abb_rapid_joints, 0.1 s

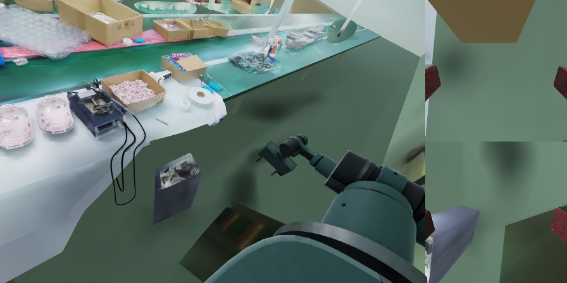R joints 100 -49 98 83 33 -68 -102, 355 -783 -77, 14 -19 -97, -99 -9 -13, 86. L joints -84 -90 106 -104 20 45 -21, 512 397 -186, 55 -1 -84, -1 -100 0, 86. Base. Head -47 55. Camera 290 -38 641, 33 -62 -72, -68 -68 28
T_ROB_R: MoveAbsJ [100.1,-49.0,98.2,83.5,33.1,-68.0,-102.3], vmax, fine, tool0;
T_ROB_R: g_MoveTo 86.0;
T_ROB_L: MoveAbsJ [-83.7,-90.4,106.0,-104.3,19.9,44.6,-21.1], vmax, fine, tool0;
T_ROB_L: g_MoveTo 86.0;
Set_base [0.0,0.0,0.0];
Set_head [-47.1,55.2];

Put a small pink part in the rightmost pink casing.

T_ROB_R: MoveAbsJ [96.6,-41.4,102.8,85.3,40.9,-71.7,-91.8], vmax, fine, tool0;
